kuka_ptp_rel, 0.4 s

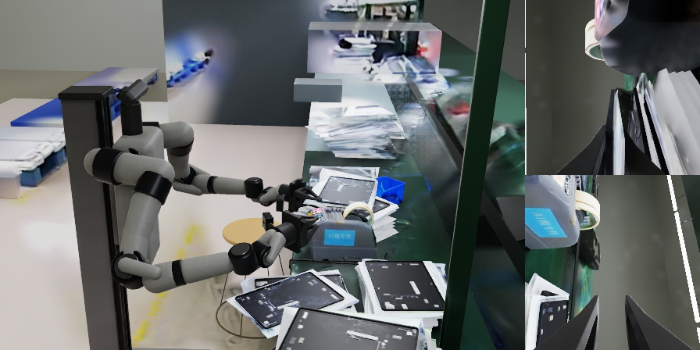R joints 7 44 16 -119 -34 -39 -17, 557 -199 188, 73 68 1, -1 -1 100, 22. L joints 4 42 -12 -125 -55 -4 -8, 584 109 124, 86 -50 -2, -2 0 -100, 9. Torso joints 473. Base. Camera 473 -1673 861, -4 94 -34, 100 4 0

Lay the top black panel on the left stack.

R: PTP_REL {A1 8.68, A2 3.62, A3 8.30, A4 -2.45, A5 2.75, A6 -0.63, A7 2.57}
R: GRIP(21.3)
L: PTP_REL {A1 0.52, A2 -1.11, A3 -0.93, A4 1.74, A5 -1.96, A6 0.84, A7 1.63}
L: GRIP(0.0)
SET_base({forward 0.1, left 0.0, turn_left 0.04})
